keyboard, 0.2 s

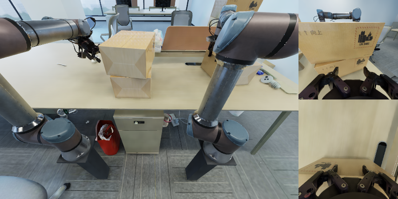R 498 373 849, 9 100 2, -15 0 99, 87. L -296 323 727, 77 56 -31, -37 0 -93, 88. Camera 514, 0 69 72, 100 0 0

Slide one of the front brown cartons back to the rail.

R> d7 w2 e1 L> d1
